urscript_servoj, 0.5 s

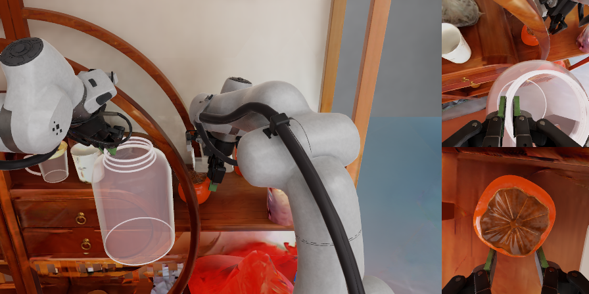R joints 34 17 -20 -102 23 118 -91, 599 -63 59, -3 24 -97, 99 14 0, 50. L joints -6 -64 -11 -144 -13 116 2, 323 160 336, 56 -17 -81, -22 -97 5, 8. Camera -520 -84 802, 88 -1 -48, -1 -100 0
servoj([0.6011, 0.2994, -0.3434, -1.7801, 0.3943, 2.0615, -1.5927]) # right
rq_move(107) # right
servoj([-0.1033, -1.1136, -0.1926, -2.5116, -0.2197, 2.0244, 0.0347]) # left
rq_move(232) # left

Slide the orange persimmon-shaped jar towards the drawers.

servoj([0.6152, 0.3080, -0.3166, -1.7727, 0.4201, 2.0789, -1.5594]) # right
rq_move(106) # right
rq_move(255) # left
